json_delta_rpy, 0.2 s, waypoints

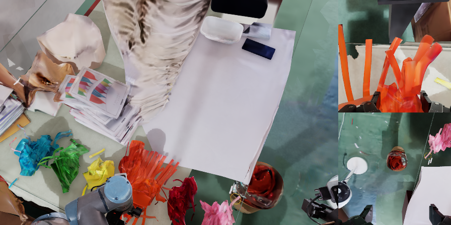R 373 -344 425, 50 -2 -87, 1 100 -1, 88. L 265 223 50, -1 7 -100, 10 99 7, 66. Camera 87 -8 1255, 45 14 -88, 30 -95 0

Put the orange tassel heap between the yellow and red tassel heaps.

{"left": {"position": {"x": -0.5, "y": -0.7, "z": -1.7}, "grip": 0.30}}
